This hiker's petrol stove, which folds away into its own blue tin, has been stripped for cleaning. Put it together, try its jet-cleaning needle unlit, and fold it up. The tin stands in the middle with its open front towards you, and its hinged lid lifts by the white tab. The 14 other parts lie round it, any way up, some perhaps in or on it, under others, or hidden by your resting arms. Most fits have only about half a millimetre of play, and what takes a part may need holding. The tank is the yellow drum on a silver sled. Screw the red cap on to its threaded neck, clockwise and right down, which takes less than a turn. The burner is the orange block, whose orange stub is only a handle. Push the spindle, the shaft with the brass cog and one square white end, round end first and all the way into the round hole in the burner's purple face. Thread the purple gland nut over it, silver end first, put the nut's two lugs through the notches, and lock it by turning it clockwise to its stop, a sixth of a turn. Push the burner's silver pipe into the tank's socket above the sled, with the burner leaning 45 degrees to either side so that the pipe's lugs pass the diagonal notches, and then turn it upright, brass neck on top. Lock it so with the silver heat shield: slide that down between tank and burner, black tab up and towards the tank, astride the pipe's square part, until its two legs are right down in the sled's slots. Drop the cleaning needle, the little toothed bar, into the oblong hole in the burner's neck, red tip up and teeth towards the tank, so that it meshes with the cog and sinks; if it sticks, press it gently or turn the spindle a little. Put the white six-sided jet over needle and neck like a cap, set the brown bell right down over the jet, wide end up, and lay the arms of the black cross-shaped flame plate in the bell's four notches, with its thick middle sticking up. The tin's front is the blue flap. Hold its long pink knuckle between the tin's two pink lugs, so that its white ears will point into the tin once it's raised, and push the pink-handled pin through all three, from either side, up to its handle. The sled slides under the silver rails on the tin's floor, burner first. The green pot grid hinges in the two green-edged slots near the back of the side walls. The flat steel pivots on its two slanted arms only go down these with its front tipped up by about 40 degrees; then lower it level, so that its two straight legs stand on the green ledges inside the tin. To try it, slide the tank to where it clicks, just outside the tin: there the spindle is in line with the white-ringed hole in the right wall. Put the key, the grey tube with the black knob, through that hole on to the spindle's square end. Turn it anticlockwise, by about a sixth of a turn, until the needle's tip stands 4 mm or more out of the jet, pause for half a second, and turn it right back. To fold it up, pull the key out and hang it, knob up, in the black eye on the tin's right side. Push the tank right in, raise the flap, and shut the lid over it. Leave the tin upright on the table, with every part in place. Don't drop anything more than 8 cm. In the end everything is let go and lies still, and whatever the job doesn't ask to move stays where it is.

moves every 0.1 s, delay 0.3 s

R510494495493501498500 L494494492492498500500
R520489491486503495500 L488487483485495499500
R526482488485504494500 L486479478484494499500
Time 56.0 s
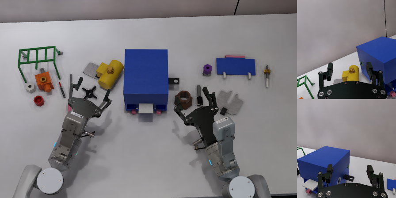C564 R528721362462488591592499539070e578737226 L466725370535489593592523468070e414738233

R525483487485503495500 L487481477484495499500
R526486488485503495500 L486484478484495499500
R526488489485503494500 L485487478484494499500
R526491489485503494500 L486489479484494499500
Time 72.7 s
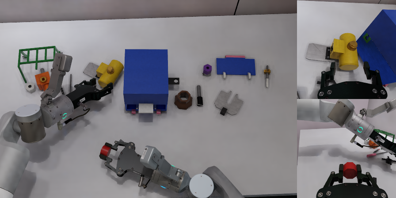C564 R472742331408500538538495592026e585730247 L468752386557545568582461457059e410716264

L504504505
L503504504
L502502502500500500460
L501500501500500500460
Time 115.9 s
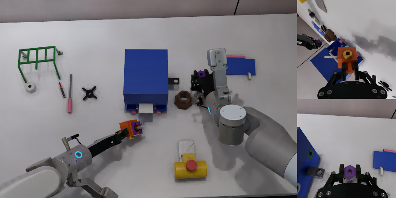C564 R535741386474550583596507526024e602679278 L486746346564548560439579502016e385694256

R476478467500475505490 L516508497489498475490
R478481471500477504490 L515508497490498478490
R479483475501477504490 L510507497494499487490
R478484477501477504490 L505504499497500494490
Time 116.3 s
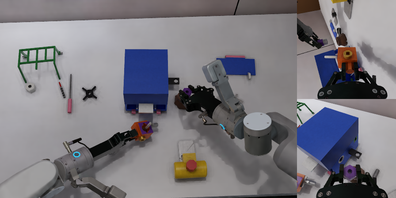C564 R523733368439548563576514563024e611674270 L492748345578529555473595488016e388701255

R476487479500476505490
R471488480500473505490
R474493487501477504490 L501499499
R477495493501481504490 L501499498
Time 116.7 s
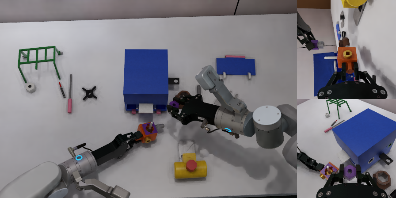C564 R513728355418543537548520585024e610672271 L495750345581523554485597482016e390705255

R485498496501487502490
R490500500501492501490
R496499501501496501490
R498499502
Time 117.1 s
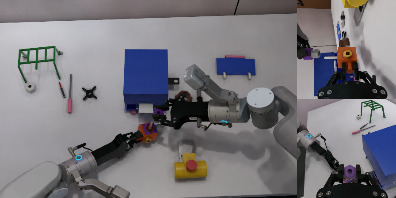C564 R504727350409539512521522595024e603673278 L495750344581523554485597482016e390706255

R500498502
R499497502
R500497502
R500498502
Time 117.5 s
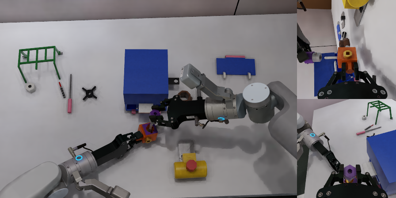C564 R503727350408538509518521596024e601674280 L495750344581522554485597482016e390706255

R500498501
R500498501
R499498501
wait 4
R500503500
R499506499
R499507498
R499508498
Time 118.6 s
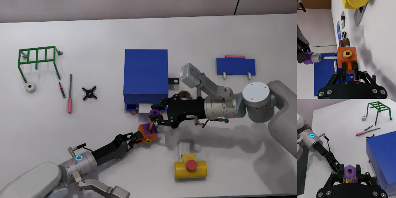C564 R503726351408538509518521596024e600674280 L495750344581522554485597482016e390706255

R499509498
R500510498499501500490
R500510497
R499510497
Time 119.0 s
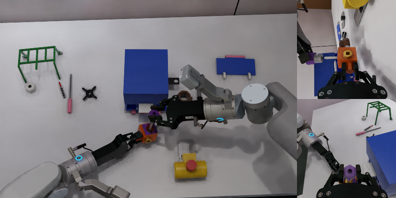C564 R502728350408538509518520596024e600675280 L495750344581522554485597482016e390706255

R499508497
R499509497
R499509497
R499509497
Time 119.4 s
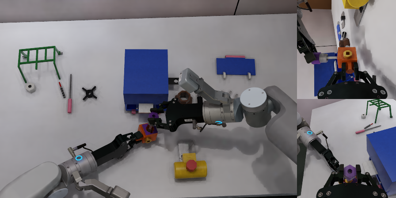C564 R502731350408537510518521596024e600676280 L495750344581522554485597482016e390706255

R499509498
R499510498
R500509498
R500506498
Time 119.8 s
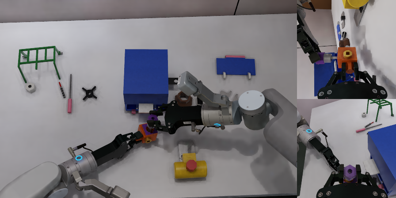C564 R501733349408537510519521596024e600677280 L495750344581522554485597482016e390706255

R500504499
R500503499
R500502499
R500502498
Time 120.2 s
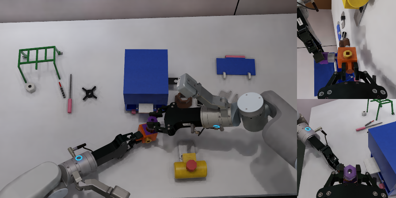C564 R501735349408537510519521596024e599678281 L495750344581522554485597482016e390706255

R500502498
R501502499
hold
hold
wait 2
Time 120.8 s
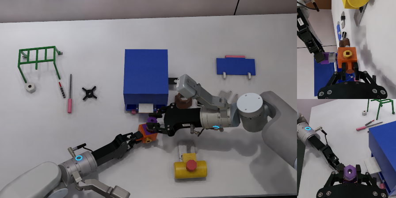C564 R501736349408538509519521596024e599678281 L495750344581522554485597482016e390706255

R500501499
R500501499500501501490
hold
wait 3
R499498501
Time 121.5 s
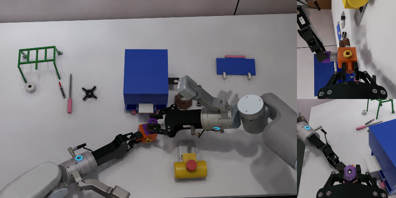C564 R502736349408537510519521596024e599678280 L495750344581522554485597482016e390706255

R499498501
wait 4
R499502499
R498505499
R499506498
R500508498
R500510498
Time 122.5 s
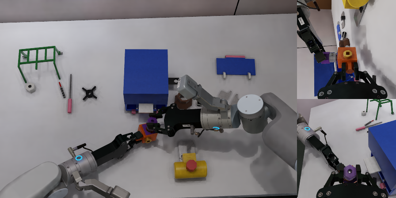C564 R501736349408537510519521596024e599678280 L495750344581522554485597482016e390706255

R500509498
R499510497
R499512497 L502498500
R500512496 L502498500
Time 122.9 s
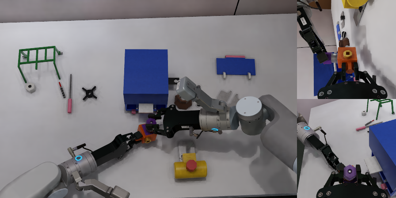C564 R500737349407536511519521596024e599679281 L495751344581523554485597481016e390706255

R500500500500500500490 L503497500
R500500500 L503496500
L502498500
L502499499
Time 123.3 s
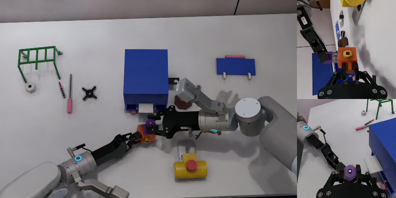C564 R500739349407536511519521596024e599680281 L494751344581523554485597481016e390706255

R500500499 L502500499
R501500499 L502500499
R501503499
R500505498
R500508498
R499510497
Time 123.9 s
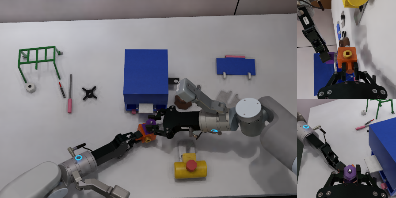C564 R501738349407536511519521596024e599680281 L495750344581523554485597482016e390706255

R499509497
R500508497 L501498499
R500507498 L502497499
R500507498 L502497499
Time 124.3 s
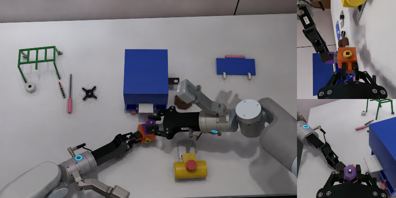C564 R500739349407535511519520596024e598681281 L494751344581523554485597481016e390706255

R500507498 L502497499
R500506497 L502496499
R500506497 L502496499
R500506497 L502496499
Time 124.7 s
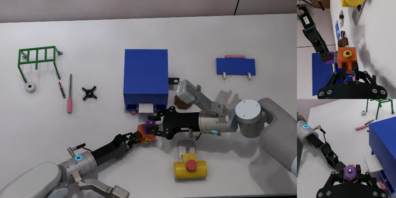C564 R500739349407534511519520596024e598681281 L494751344581524554484597481016e390706255

R501506497 L502496499
R501506497 L502496499
R502506497 L502496499
R502508497 L502496499
R501509496 L502496499
R501509497 L502497500
R501509497 L502497500
R501508497 L502496500
R501508497 L502496500
R501508497 L502496500
R501508497 L502496500
R501508497 L502496500
R501508497 L502496500
R502508496 L502496500
R502508496 L502496500
R503508495 L502496500
R503508495 L502496500
R503508495 L502496500
R502508496 L501497501
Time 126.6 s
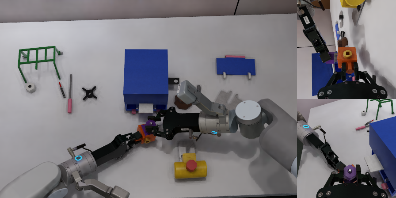C564 R500740348407534512519520596024e599681280 L494751344581524554484597481016e390706255

R502509496 L500497501
R502509496 L500498501
R502508496
R502508496
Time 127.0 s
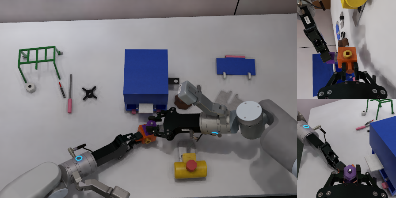C564 R501739348407534512519520596024e599681280 L495751344581523554485597481016e390706255

R501509497
R501509497
R502509496499498497490
R503509495498497496490
R502507496498497497490 L499502500
R502507497 L498503501
R502508497 L498503501
R502508497 L498503501
R502508497 L498502501
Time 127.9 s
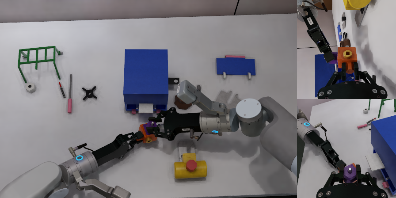C564 R501740348407536509517521596024e598680281 L496750344582522554486597482016e390706255

R502507497 L498502501
R502507497 L498502500
R502506497 L498501501
R502506497 L498501501
R501506498499507498490 L498501500
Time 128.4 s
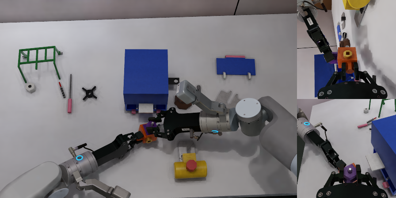C564 R501740348407536508517521596024e599680280 L495750344581522554485597482016e390706255

R501505499498515497490 L499501500
R503503498497517498490
R503502498497517498490
R502502498497517497490
R502503498497517496490
R503503498497516497490
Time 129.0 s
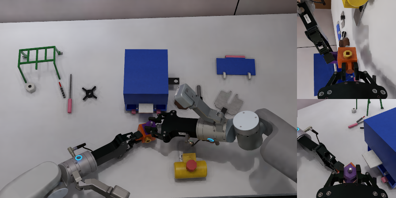C564 R500741349412539529539522589024e604679276 L495750344581523554485597482016e390706255

R503502498496516497490
R502503498496517497490
R502503498497517496490
R502503498496517497490
